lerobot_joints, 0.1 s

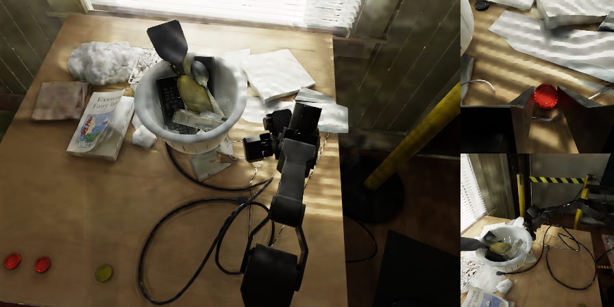R joints -11 151 118 -19 -20 -23, 628 -60 17, 63 22 -74, 33 -94 0, 27. Camera 152 2 765, 49 6 -87, 12 -99 0
{"j1.pos": -10.7, "j2.pos": 150.6, "j3.pos": 117.5, "j4.pos": -19.2, "j5.pos": -19.9, "j6.pos": -23.0, "grip.pos": 32}

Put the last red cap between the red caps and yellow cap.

{"j1.pos": -10.6, "j2.pos": 151.5, "j3.pos": 125.6, "j4.pos": -29.9, "j5.pos": -18.5, "j6.pos": -24.0, "grip.pos": 26}
